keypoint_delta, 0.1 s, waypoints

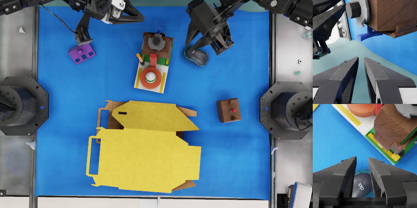R 108 584 189, -49 80 -35, -56 2 83, 13. L -49 548 255, 87 47 -16, -45 88 14, 5. Camera 722, 0 100 2, 100 0 0

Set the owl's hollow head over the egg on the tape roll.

R525497465510503495501503506 L490498480497510530505500530
